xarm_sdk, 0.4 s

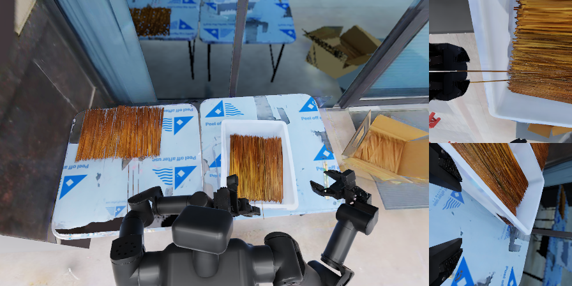R 377 -544 181, 70 40 -59, 49 -87 1, 82. L 208 -219 178, -6 -60 -80, 1 -80 60, 2. Camera -2 -14 1288, 47 -3 -88, -5 -100 1
right.set_servo_cartesian([376.9, -543.6, 181.0, 179.3, -53.9, 30.1])
right.set_gripper_position(850)
left.set_servo_cartesian([208.3, -218.6, 178.4, 143.0, 3.3, -1.5])
left.set_gripper_position(18)

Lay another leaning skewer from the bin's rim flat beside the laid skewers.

left.set_servo_cartesian([211.6, -205.1, 204.5, 142.4, -5.1, -1.2])
left.set_gripper_position(0)
